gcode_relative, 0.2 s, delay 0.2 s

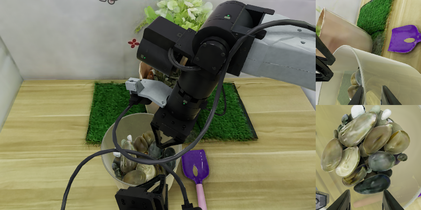R 176 60 171, -11 29 -95, 86 -45 -23, 34. L 90 70 142, 79 -45 -43, -56 -23 -79, 19. Camera -38 96 557, 61 -5 -79, -5 -100 3

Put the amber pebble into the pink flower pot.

T1 G91 G1 X-9.1 Y4.3 Z3.4 A0.0 B6.4 C-8.8 S34.9
T2 G91 G1 X0.2 Y0.0 Z0.0 A0.3 B0.0 C0.0 S14.9
